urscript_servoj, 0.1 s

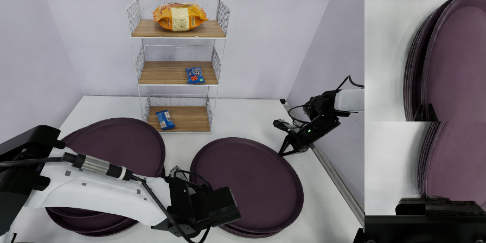R joints -7 115 79 -60 -30 -30, 348 -359 62, -5 50 -86, -35 80 49, 3. L joints -81 122 83 -27 -36 -107, 174 -51 62, 62 -22 -75, 37 -77 53, 6. Camera -84 5 589, 75 0 -66, 1 -100 1
servoj([-0.1236, 2.0143, 1.3739, -1.0435, -0.5154, -0.5184]) # right
rq_move(247) # right
servoj([-1.4052, 2.1329, 1.4487, -0.4651, -0.6241, -1.8636]) # left
rq_move(240) # left

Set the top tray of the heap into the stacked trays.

servoj([-0.1277, 1.9944, 1.3633, -1.0823, -0.5360, -0.5567]) # right
rq_move(255) # right
servoj([-1.3917, 2.1349, 1.4615, -0.5062, -0.6576, -1.8638]) # left
rq_move(255) # left
